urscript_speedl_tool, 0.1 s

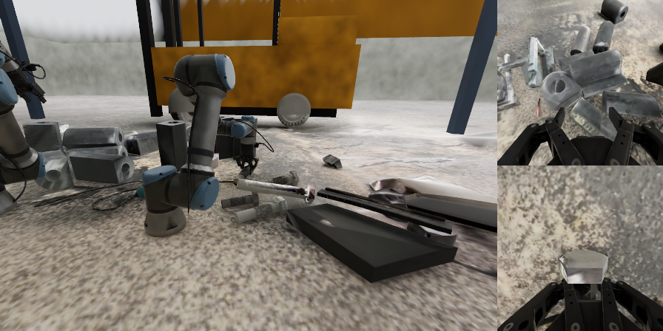R -6 483 1259, 0 100 1, 95 0 -33, 43. L -1090 93 1233, 5 87 48, 99 1 -13, 88. Camera 509, 0 33 94, 100 -1 0

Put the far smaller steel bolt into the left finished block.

speedl(in_tool([-0.005, 0.000, -0.029, -0.01, 0.18, 0.00]), a=5) # right
rq_move(247) # right
speedl(in_tool([0.000, 0.000, 0.000, 0.00, 0.00, 0.00]), a=5) # left
rq_move(0) # left
